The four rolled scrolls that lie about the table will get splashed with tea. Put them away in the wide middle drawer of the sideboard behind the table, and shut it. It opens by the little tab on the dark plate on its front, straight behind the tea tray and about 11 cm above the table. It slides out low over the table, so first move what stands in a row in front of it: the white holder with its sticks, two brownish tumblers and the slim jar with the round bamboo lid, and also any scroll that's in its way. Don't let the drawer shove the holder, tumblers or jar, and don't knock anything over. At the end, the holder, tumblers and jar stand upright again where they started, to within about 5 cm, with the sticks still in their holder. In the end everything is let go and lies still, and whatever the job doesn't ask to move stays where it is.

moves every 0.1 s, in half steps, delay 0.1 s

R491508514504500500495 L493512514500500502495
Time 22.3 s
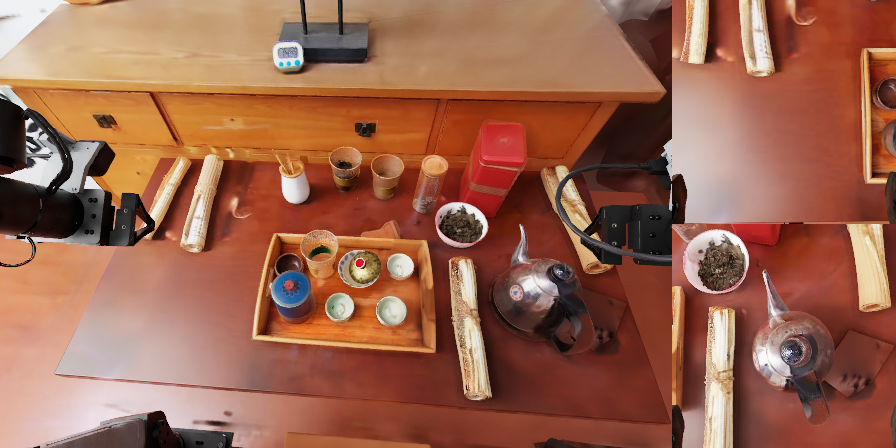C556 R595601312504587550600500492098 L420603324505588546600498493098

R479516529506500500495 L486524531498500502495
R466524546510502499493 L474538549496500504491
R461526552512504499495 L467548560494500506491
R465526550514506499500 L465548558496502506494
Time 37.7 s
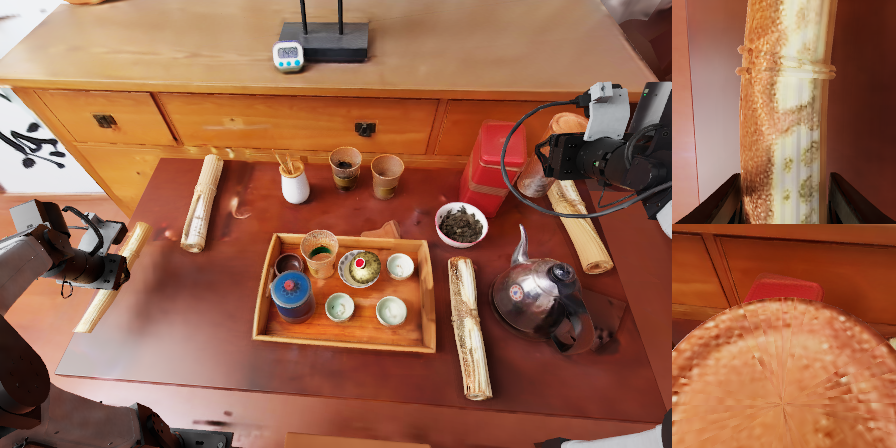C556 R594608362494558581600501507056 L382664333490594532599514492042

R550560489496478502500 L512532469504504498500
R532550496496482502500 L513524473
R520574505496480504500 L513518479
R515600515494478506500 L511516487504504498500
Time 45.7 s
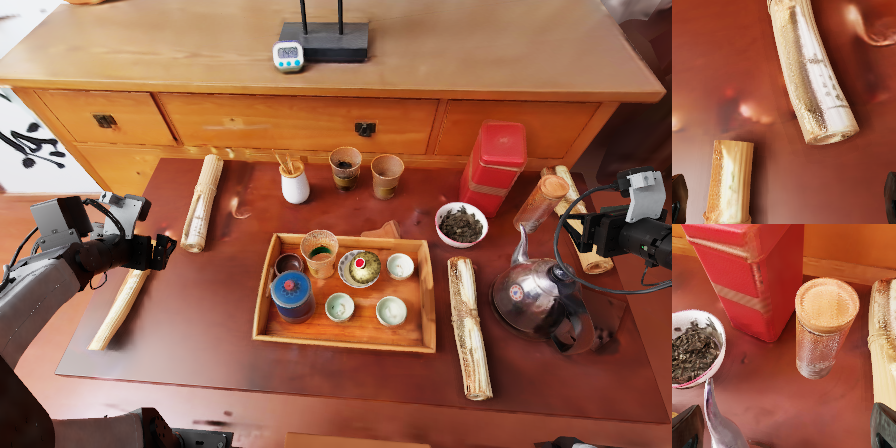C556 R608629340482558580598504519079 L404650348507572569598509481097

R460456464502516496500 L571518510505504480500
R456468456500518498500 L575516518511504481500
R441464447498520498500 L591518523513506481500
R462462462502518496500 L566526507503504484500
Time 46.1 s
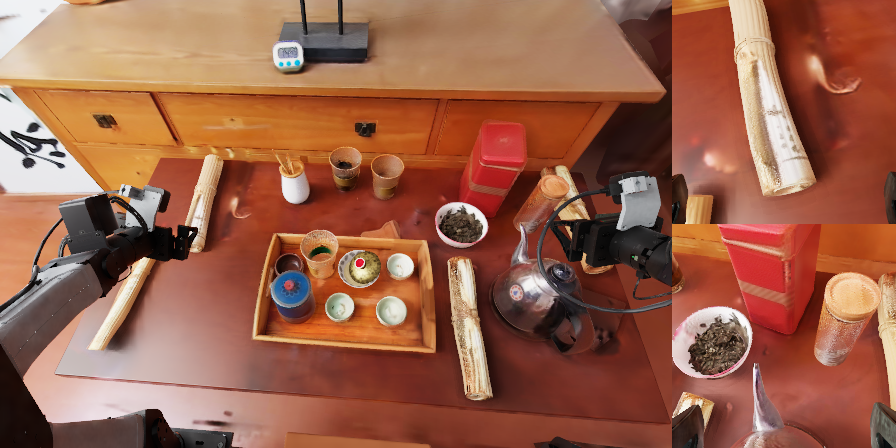C556 R600624333486559580599503515079 L415648354514562577597507478097

R464464464504520496500 L560530507501502486500
R458474458500524498500 L565532515505500486500
R445470447500524498500 L581534522507502486500
R468466462504524498500 L556550507495500488500
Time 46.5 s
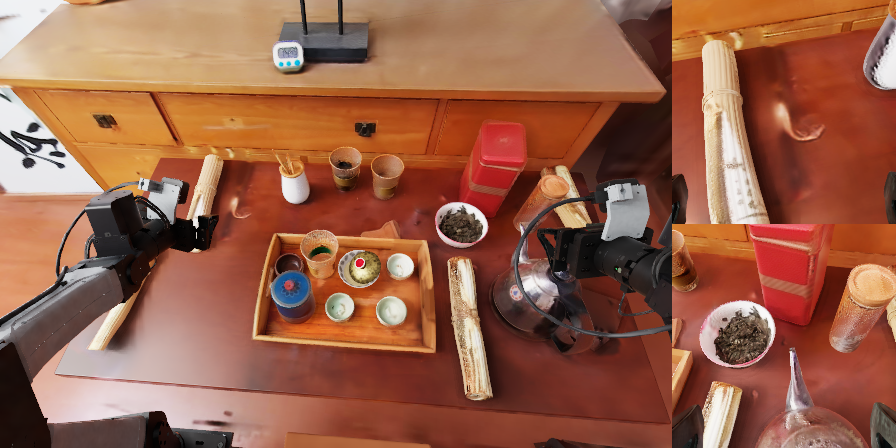C556 R590620327491560580600502510079 L427643360520550584596505474097

R476470465504526498500 L552554507495498488500
R474478463500526498500 L557544517501498490500
R464474456502526498500 L575544522505502490500
R482470469506524498500 L551552509496500492500
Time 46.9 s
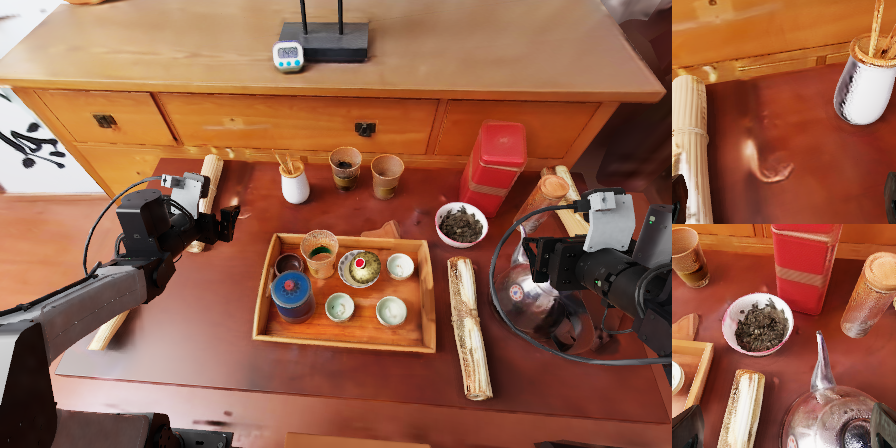C556 R581617320496562579600501504079 L438642365525541588596503471097

R497468478508524498500 L549552510496498492500
R499472482508522498500 L557544517502498492500
R491466478510518499500 L573542524508500492500
R497464484512516499500 L551546513
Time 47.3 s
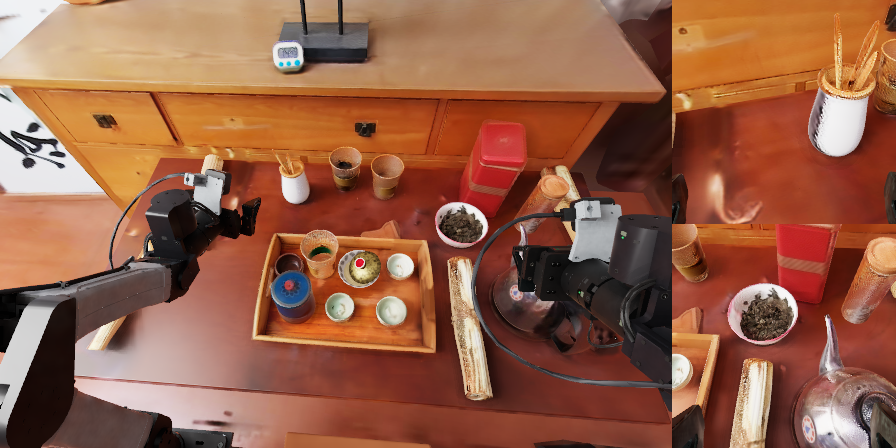C556 R577617317501563578600500498079 L448642369529532590595501469097

R506464492512514499500 L541540516500498496500
R510468495510512499500 L539526522504498496500
R508470496510508499500 L547524524506500496500
R506470498510506499500 L543524522504500496500
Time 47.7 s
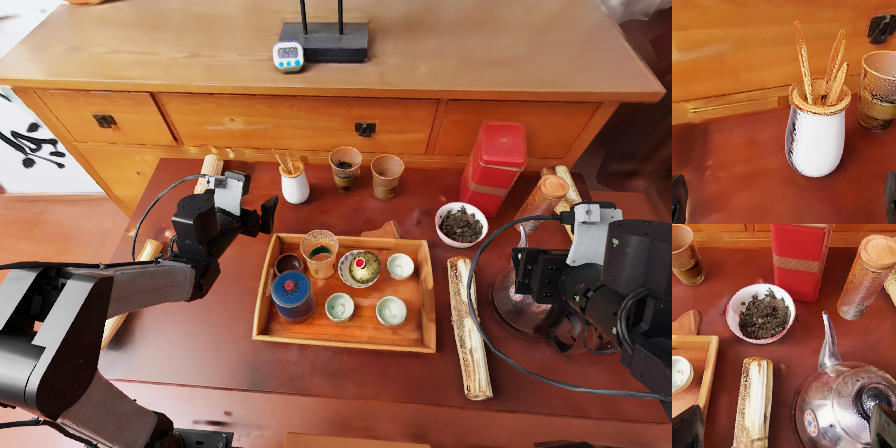C556 R577616315504562578600500494079 L455644372530527591595501468097

R504468498510506499500 L535522520502498496500
R504468498510506499500 L525522515
R504468498510504499500 L521520513500498498500
R502468498510504499500 L519520511500498498500
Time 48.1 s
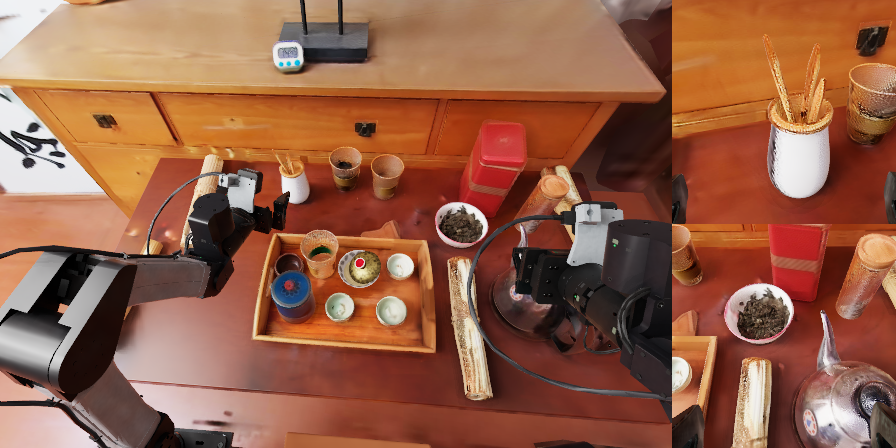C556 R577616315505562578600500493079 L461645374531523592595501468097

R502468498510504499500 L521522511500500498500
R502468498510504499500 L523524511500500498500
R502468498510504499500 L523524511
R502468498510504499500 L522526509498500498500
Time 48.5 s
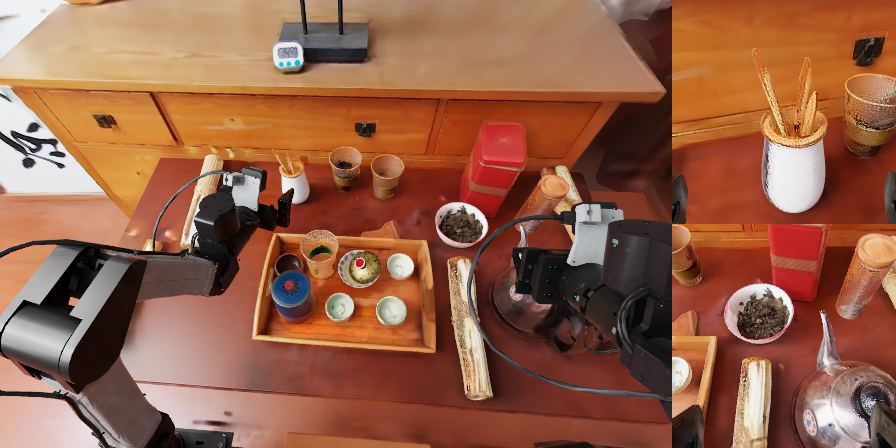C556 R577616315505562578600500493079 L464644376532519593595501468097

R504470498510504499500 L514524507
R504476498508502500500 L510526505
R502486500 L508526504
R500492502 L508524504
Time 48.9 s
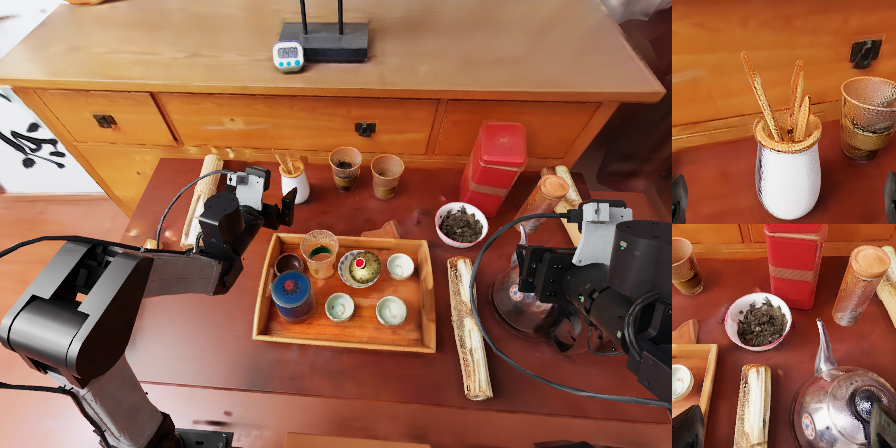C556 R577613315506560580600500492079 L465644377532518593595501468097

R500492502 L508524504
R500494502 L508524504
R500494502 L508526502
R500494502 L508526502
R500494502 L506522500
R500494502 L506516500
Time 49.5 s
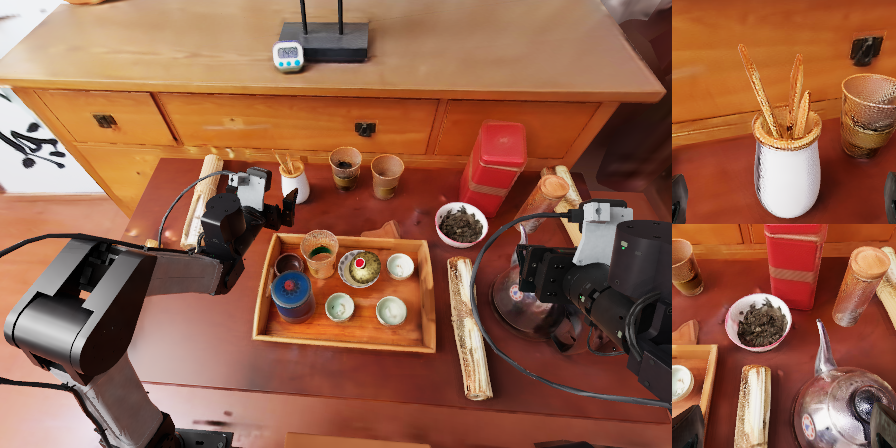C556 R577613315506559580600500492079 L466645377532519593595500468097

R500494500 L506516500
L504516500
L504516502
L504516502
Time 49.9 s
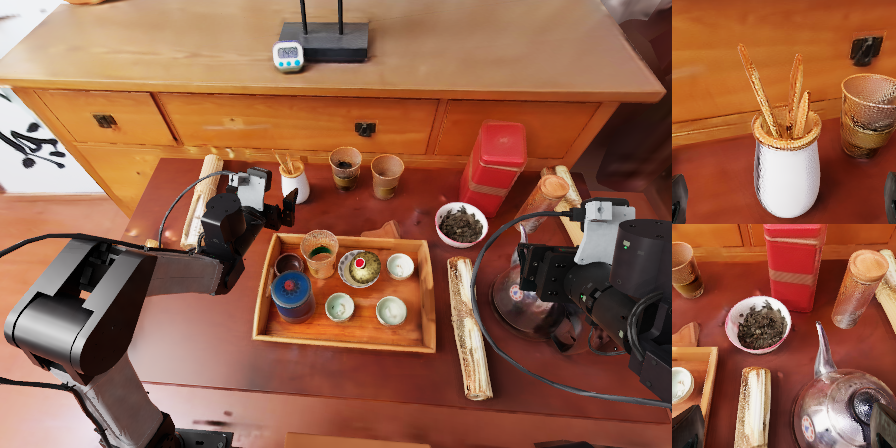C556 R577612315506559581600500492079 L466645377532519593595500468097

L504516502
L504516502
L504516500
L504512500
L504506500
L502504500
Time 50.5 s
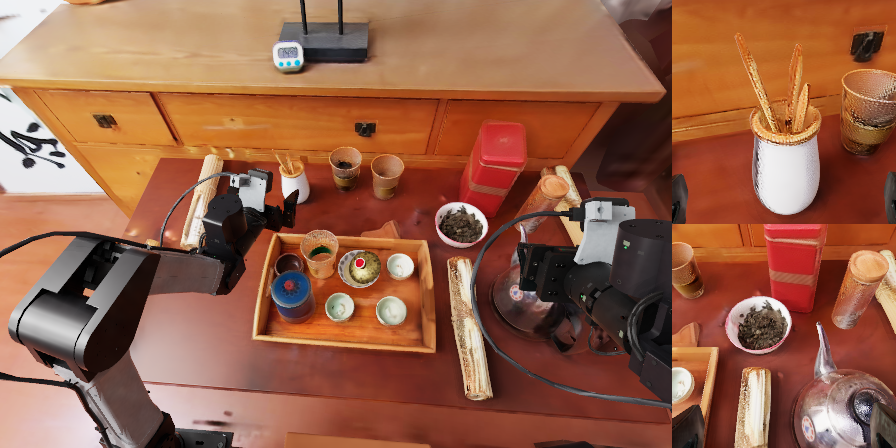C556 R577612315506559581600500492079 L466646377532519593595500468097

L502504500
L502504500
L502504500
L502504500
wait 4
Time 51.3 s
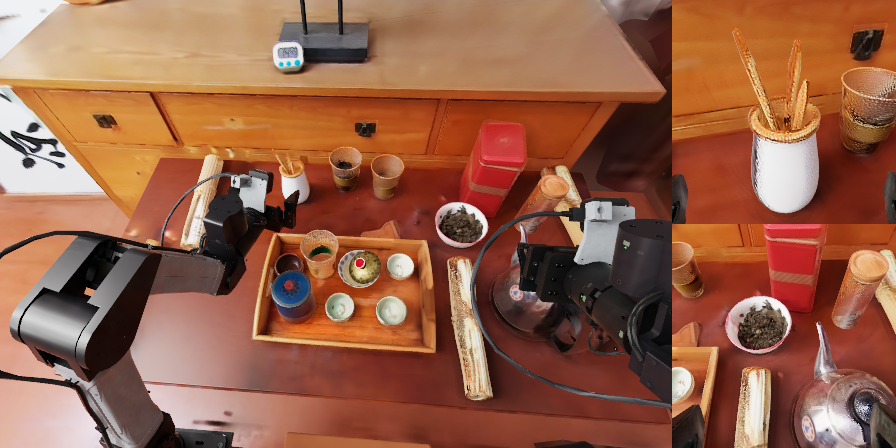C556 R577612315506559581600500492079 L466647377532520593595500468097

hold
L505514514
L509530526
L516546545
L519552553
L514532539
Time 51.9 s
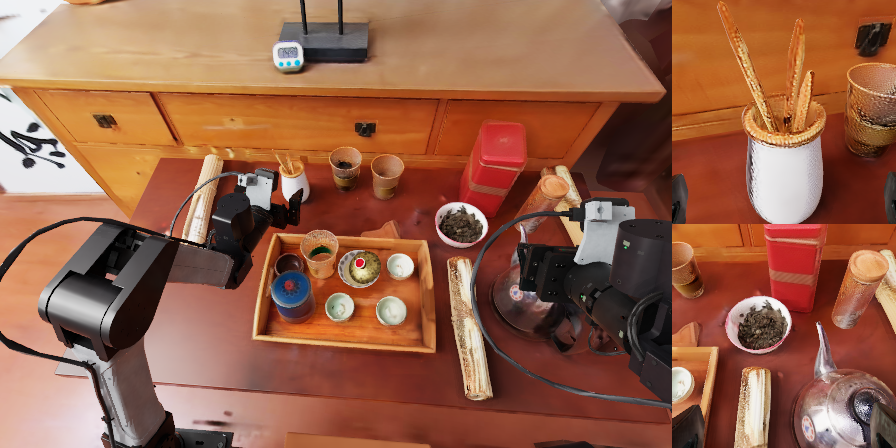C556 R577612315506559581600500492079 L468652383532519593595500468097

L512518537
L514508539
L510508532
L509516526
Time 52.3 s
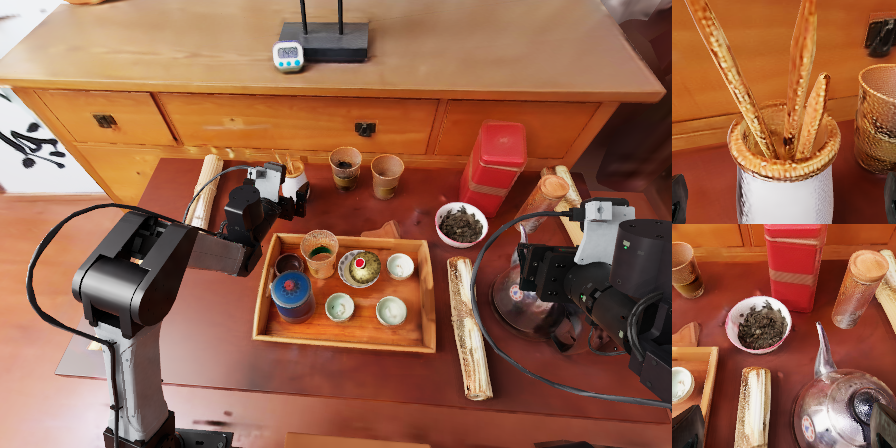C556 R577612315506559581600500492079 L471654390532518593595500468097

L507516526
L507512522
L507512518
L505514516
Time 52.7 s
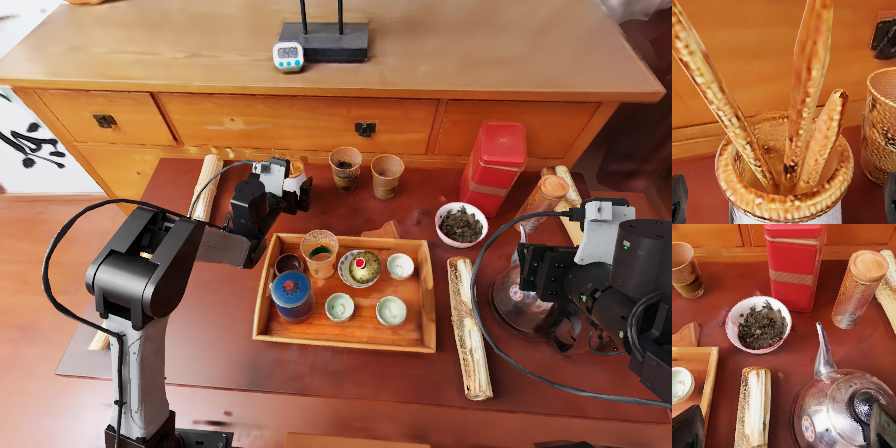C556 R577612315506559581600500492079 L472655395532518593595500468097

L505514516
L502512508
L500510502
L500510500
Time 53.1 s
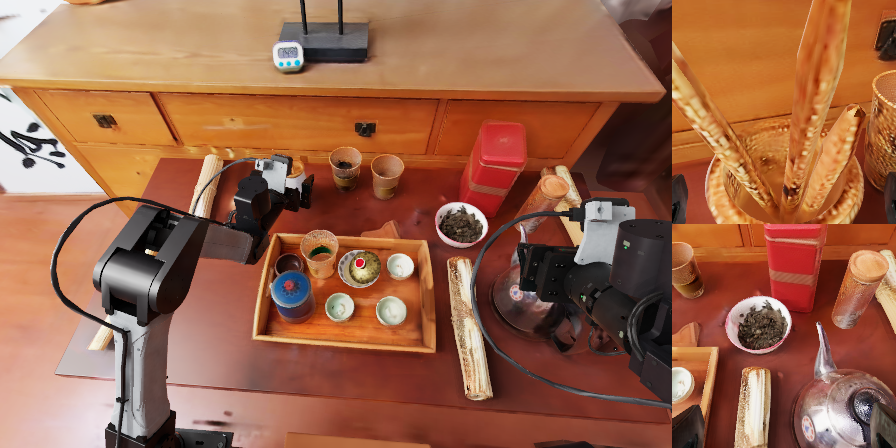C556 R577612315506559581600500492079 L473656397532518593595500468097

L500510500
L500510500498500502495
L500510498496500502495
L500510498496500502491
L500508498498500502491
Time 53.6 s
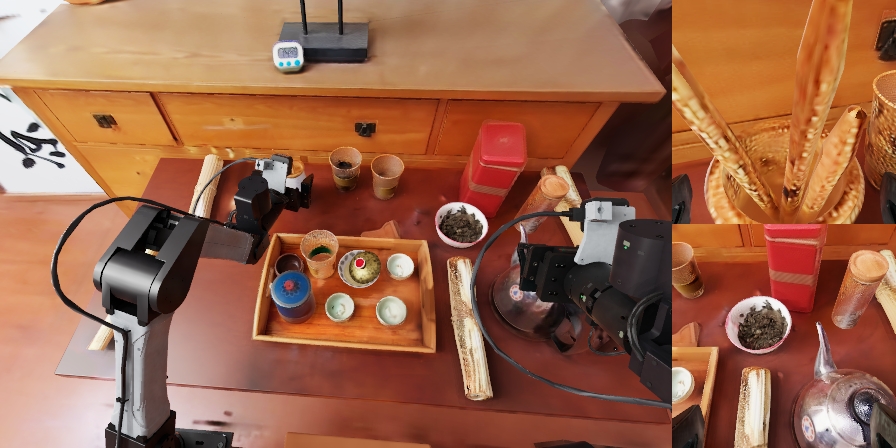C556 R577612315506559581600500492079 L473656397532518593595500468091

L498508498498500500491
L498508498498500500491
L498508498498500500491
L498508498498500502491
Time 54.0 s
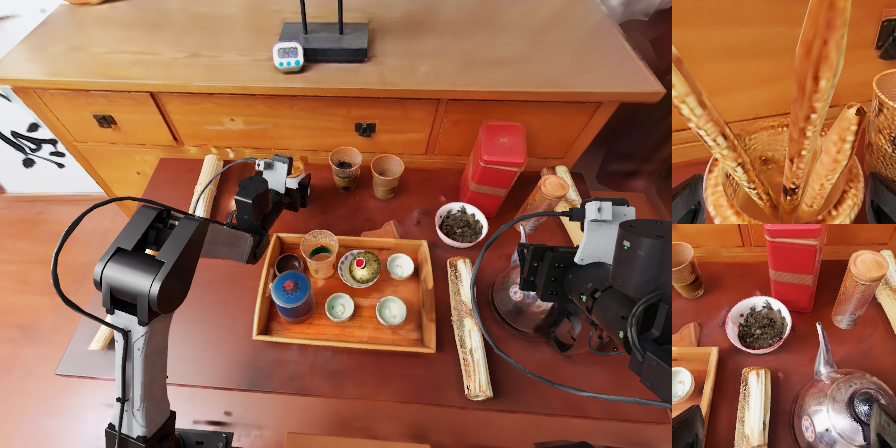C556 R577612315506559581600500492079 L473656397532519593595500468077

L498508498498500502491
L498508498498500502491
L498508498498500502491
L498508498498500502491
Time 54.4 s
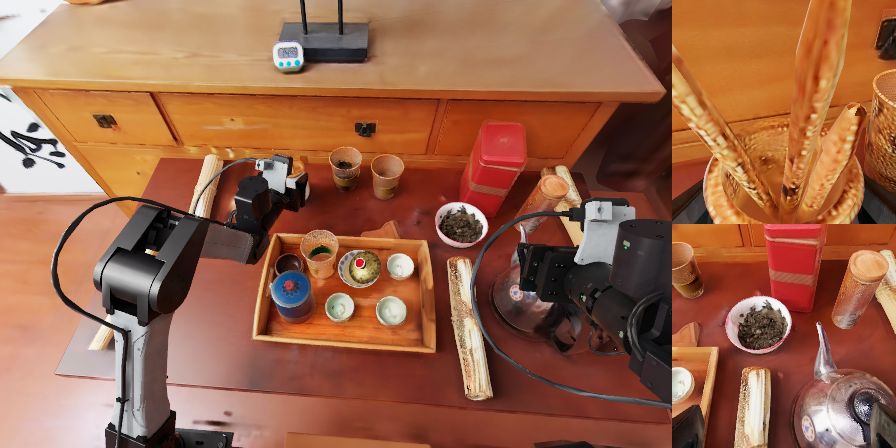C556 R577612315506559581600500492079 L473656397532519593595500468064

L498508498498500502491
L498508498498500500491
L500508498498500500495
L500508498498500500495
